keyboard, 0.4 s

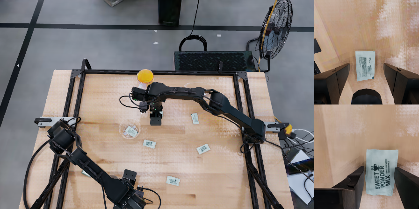R -4 1037 411, 0 100 -2, 0 2 100, 33. L -137 1031 26, 0 100 -1, 25 1 97, 56. Camera 1050, 0 91 41, 100 0 0

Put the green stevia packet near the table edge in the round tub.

R> f1 s1 x6 L> f4 w1 x1
